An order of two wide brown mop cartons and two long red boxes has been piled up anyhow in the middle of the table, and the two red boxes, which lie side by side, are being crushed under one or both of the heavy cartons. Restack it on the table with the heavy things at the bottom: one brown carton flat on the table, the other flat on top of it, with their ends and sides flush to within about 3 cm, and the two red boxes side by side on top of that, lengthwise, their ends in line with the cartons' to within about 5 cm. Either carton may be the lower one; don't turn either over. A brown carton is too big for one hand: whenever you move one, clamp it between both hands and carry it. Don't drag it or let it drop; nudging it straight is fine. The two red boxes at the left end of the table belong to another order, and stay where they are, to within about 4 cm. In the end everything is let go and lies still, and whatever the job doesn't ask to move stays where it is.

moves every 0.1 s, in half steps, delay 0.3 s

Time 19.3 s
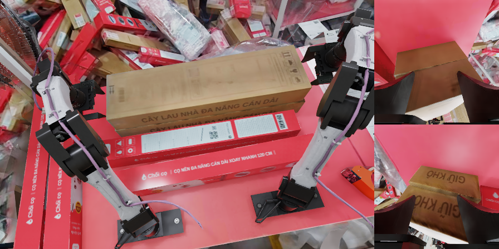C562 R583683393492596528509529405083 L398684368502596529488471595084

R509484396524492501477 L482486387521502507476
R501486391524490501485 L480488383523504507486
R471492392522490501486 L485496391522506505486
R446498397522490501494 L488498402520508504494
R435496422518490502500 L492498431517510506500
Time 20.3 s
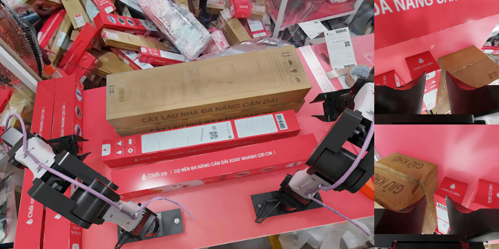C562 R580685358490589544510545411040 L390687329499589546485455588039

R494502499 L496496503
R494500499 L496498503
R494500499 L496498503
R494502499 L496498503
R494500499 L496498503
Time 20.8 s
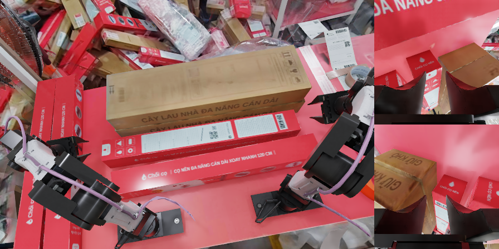C562 R579685357490589545511546412040 L390687329499588548488453587039

R494500499 L496498503
R494502497 L496498503
R494502497 L494498503
R494500499 L496498503
R494500499 L496498502
R494500499 L496498502
R494500499 L496500502
R494500499 L496500502
R494500499 L496498502
R496500500
L496500502
L496500502
L496500502
L496500502
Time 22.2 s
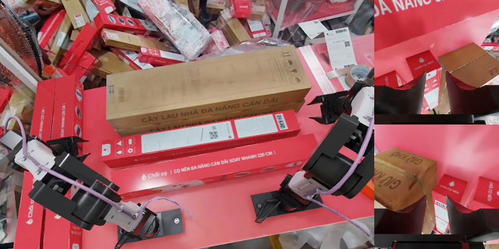C562 R579685357489588546511547412040 L390687329499588548489452587039

L496500502
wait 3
R500516500 L498516502498500502500
R500532500 L498530502
R495558495494502501500 L506560499494500497500
R493576495492502503500 L519590492489500493500
R479578489489502505500 L537592492487500490500
R465572486485502504500 L549580494485498490500
R453546486487504505500 L561550499489498491500
R455526488489506505500 L564530504491498491500
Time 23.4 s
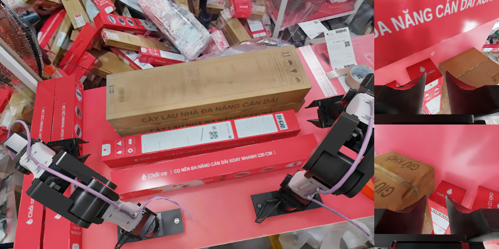C562 R578693357491587548513549414040 L388694330496587550490450586039

R429510483493498521500 L590514507499506478500
R400500480497488538500 L613498516508514467500
R395492485501484544500 L608488521514516465500
R390482493504480547500 L611478528519518460500
R394456497506480547500 L607452531521520462500
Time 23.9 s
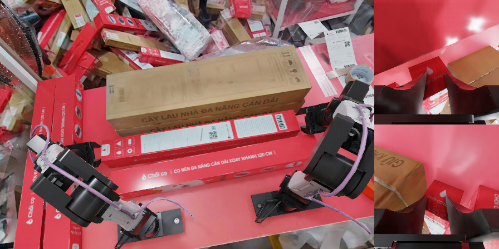C562 R571700355490589545513546412040 L397702330500589546489454588039

R399430500509480545500 L605426533523520462500
R405386501511480546500 L601382532524520465500
R409354505515480544500 L601354532528522465500
R411328503517480542500 L599330530528520465500
R413316500517480542500 L597316528530520465500
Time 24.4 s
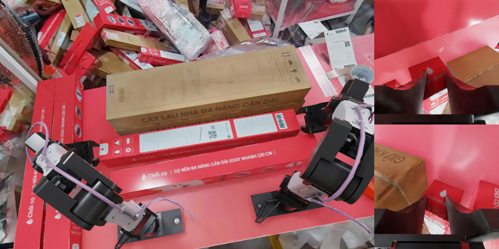C562 R571696355490589545513546412040 L396698330498589545489455589039

R413312502519482543500 L595312528530518465500
R413312504519482543500 L595310532530516467500
R411326521519484543500 L599326550530514465500
R409342537517484544500 L603342565529512461500
R405384571510484548500 L611386600524514455500
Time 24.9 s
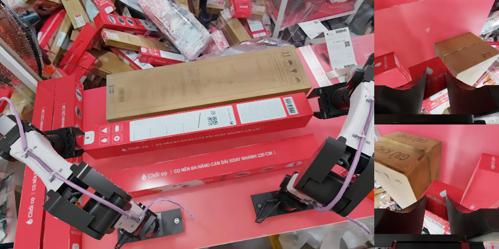C562 R571667352491589544514545412040 L397668328497589545490455589039

R402414595508482549500 L619418629520516452500
R399438619506482549500 L628442657518518450500
R396448630504480549500 L637450666516520450500
R388448642506478549500 L644450675518524452500
R382448645508476549500 L652448678518526452500
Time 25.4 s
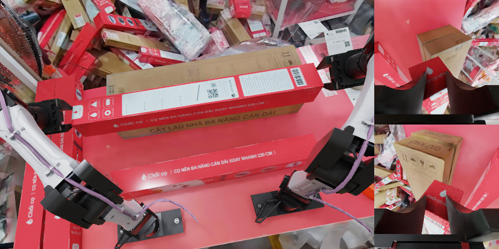C562 R572647364491588547514548414040 L397648340496588548492452587039

R373454630506474549500 L658454662516528454500
R367460617506472547500 L663460649516530454500
R360476588506470547500 L665476617514532453500
R355490567506468547500 L666490595514534453500
R355492537506468547500 L664490562514534453500
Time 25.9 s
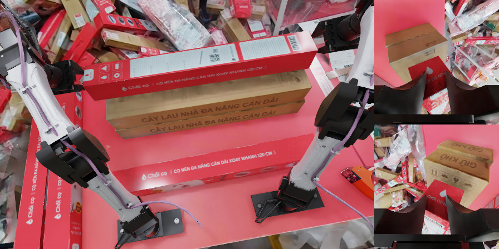C562 R574646393490588547513548413040 L400647371499588548492452587039

R352486522509468545500 L662484546517534456500
R352474510508468547500 L661474532515534456500
R351466498506466547500 L663462518513534455500
R353452498509466545500 L661440518517534456500
R351452498509466545500 L661438518517534456500
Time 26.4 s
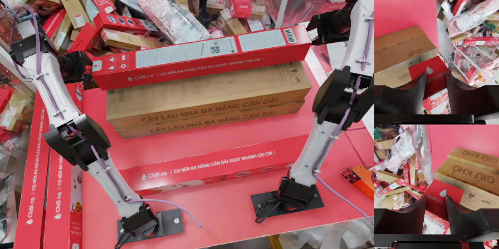C562 R575653405490588546512547413040 L401656383500588547492453588039

R353452498511466546500 L661438518517534458500
R353452498511466546500 L661438518519534458500
R351452498509466545500 L661438518519534458500
R351450496511466546500 L661438518517534456500
R353448496511466546500 L661436516517534456500
R351448496511466546500 L661434518519534458500
R351446496511466546500 L661434520519534458500
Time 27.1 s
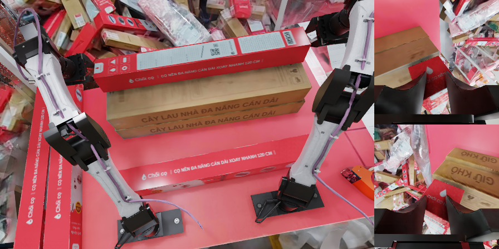C562 R575654405490589545512546412040 L401657383501589546492454588039

R351446496511466546500 L661434518519534458500
R351452498511466546500 L661442518519534458500
R349460498509466545500 L659448515519532456500
R351474498507466545500 L658464513515532458500
R353482496505468543500 L656470513513532457500
R385484498504474533500 L624468509510524469500
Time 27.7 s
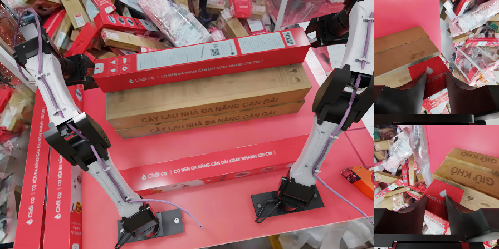C562 R575655405489589545512546412040 L401658383501589546492454589039

R414488498501482524500 L590480507505518478500
R470496498499494510500 L531488498501504492500
R526506499496506498500 L473496487497492506500
R546506502496504498500 L456496485496492503500
R564504506 L442496481496494503500
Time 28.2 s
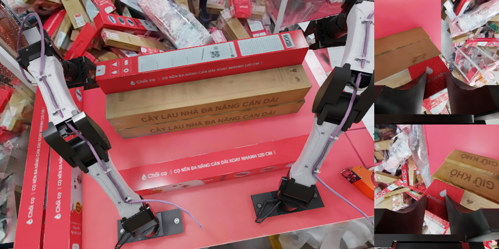C562 R575658406489589545512546412040 L401661383501589546491454588038

R559514495 L447506475
R545528481 L468526464
R524538453492498499500 L497540439492502499500
R511532427492498499500 L515528413492502499500
R512518405498498498500 L520512388496502502500
R514514389500498496500 L517510375498500504500
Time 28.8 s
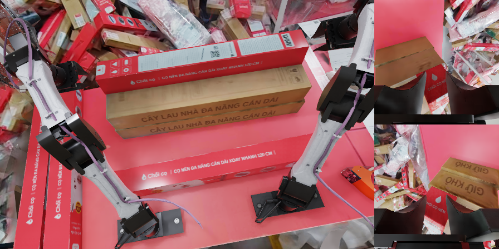C562 R583661403490590543510544411040 L392663379499590544488456589038

R515526375497498496500 L519524359
R516538371494496497500 L522538352494500501500
R514546367492494497500 L525546346492502501500
R516548365494494497500 L525546346492504501500
R514546367495492495500 L525548348494504501500
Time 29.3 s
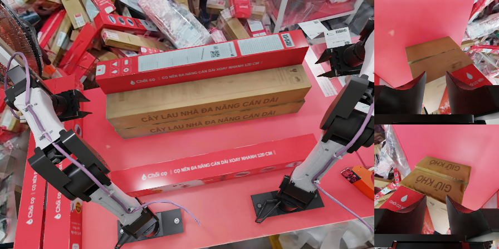C562 R585668382490592539510540409040 L394670354499591541486460590038

R514544371495492495500 L524548352494506501500
R513542379495490495500 L525546364494508501500
R514542387497490496500 L524544372494508501500
R512536403497490496500 L523538390494510501500
R510532417497490496500 L526534402494510501500
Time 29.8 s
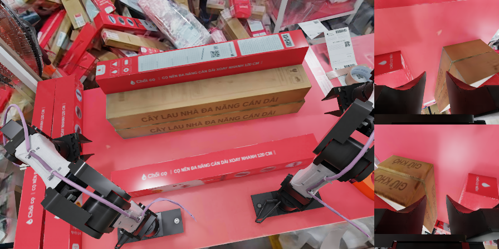C562 R588679353490594533510534407040 L398680322499593536481465592038

R507522440498490496500 L523526430496512502500
R505516456498492496500 L522520448496510500500
R503508476500494498500 L518512472498510500500
R503502488 L518508486498506498500
R503500494 L517504494
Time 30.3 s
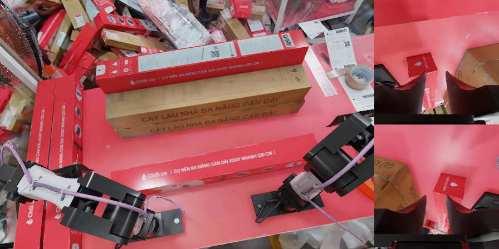C562 R589685335490595531513532406040 L400686302498594533482467593038

R502500496 L517504496
L517504496
L515504496
L515504496
L515504496
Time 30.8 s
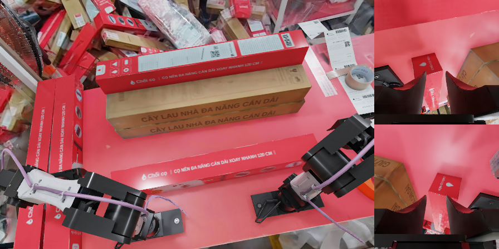C562 R589686333490595531516532407040 L400687300498594533485467593038

L515504496
L515504496
L513502495
L508502497
L504500498
hold
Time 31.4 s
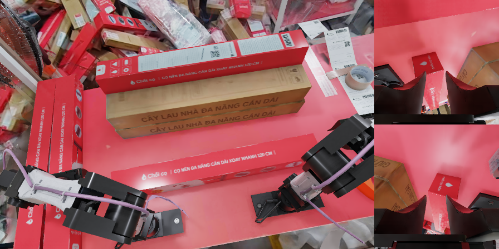C562 R590686333490595531515532407040 L401687299499595532484468593038

hold
R500516500 L502516500
R500530500 L502532500
R496558498 L502556502
R492576497 L505572505
R477574493 L523568507
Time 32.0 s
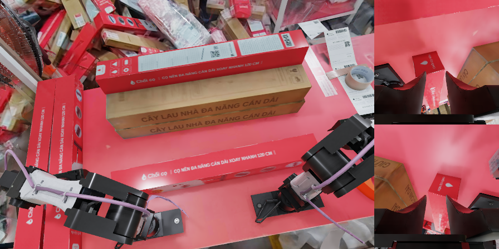C562 R590687333491595531516532407040 L402689299499595532484468593038

R461564489495500505500 L541560507499500494500
R453538490495500505500 L549536512499500494500
R450516494 L551514514
R434504496500500514500 L566502520508502485500
R410504493500498530500 L584502524512504469500
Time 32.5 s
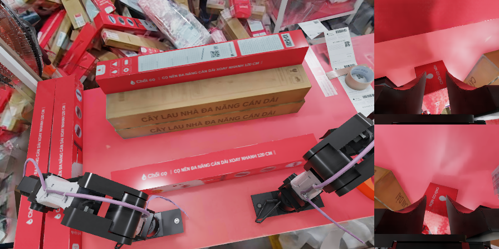C562 R587700331490595531516532407040 L406701299500595533485468593038

R410502497504496537500 L583500528516506464500
R405498501505494541500 L589494533521508462500
R409474505507494539500 L582470536521508462500
R414448510508494537500 L576446537522508464500
R420406512510496535500 L572402539522506466500
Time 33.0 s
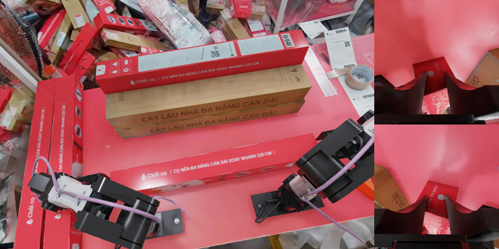C562 R584700331492595531516532407040 L409702300497594533485467593038

R425378517510496533500 L567376542524504467500
R423352537512500536500 L564348566524502467500
R420336559512502536500 L564334588524500465500
R413328588514502538500 L568324623525502463500
R406328609511500542500 L571326646525506459500
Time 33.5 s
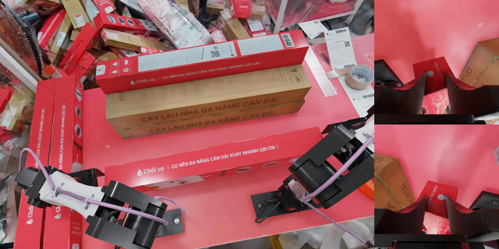C562 R584685331492595531516532407040 L409687300497594533485467593038

R398348629509498545500 L578344669523510457500
R391360638511496546500 L585354680522514454500
R384392641509492545500 L594388685522518454500
R378416640508490547500 L600414685520520454500
R373448630508486547500 L608444672520524452500
